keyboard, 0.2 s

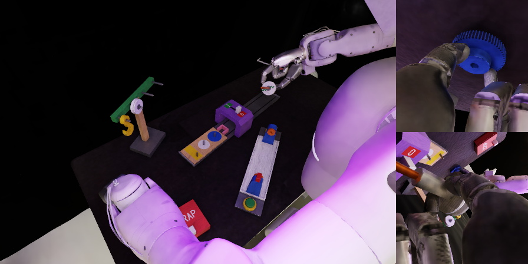R 261 508 665, -37 77 -52, 80 -1 -60, 14, tips -52 -84 193, -47 -103 193, -28 -77 100, -9 -79 93, 10 -87 83. L -214 671 335, 5 98 17, -95 0 31, 30, tips -49 77 196, -49 117 198, -23 75 103, -3 77 97, 16 85 87. Camera 703, 0 75 66, 100 1 0

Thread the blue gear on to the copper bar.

R> x14 L> r31 x29
